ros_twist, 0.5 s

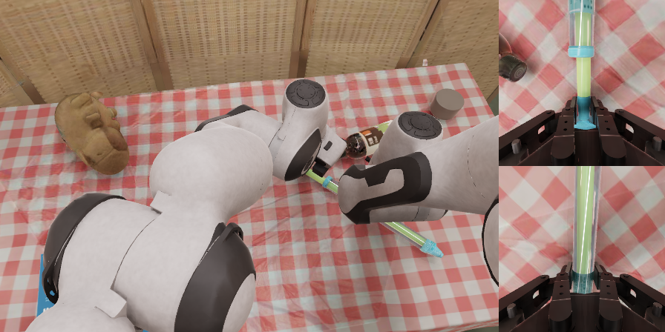R 472 -306 31, -1 0 -100, -71 70 1, 27. L 603 -178 25, 10 -12 -99, -69 71 -15, 18. Camera 131 19 891, 49 -7 -87, -13 -99 0

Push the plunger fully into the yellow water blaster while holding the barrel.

right_twist: {linear: {x: 0.000, y: 0.000, z: 0.000}, angular: {x: 0.00, y: 0.00, z: 0.00}}
right_gripper: {position: 0.000}
left_twist: {linear: {x: -0.001, y: -0.001, z: 0.008}, angular: {x: 0.00, y: 0.01, z: 0.00}}
left_gripper: {position: 0.048}
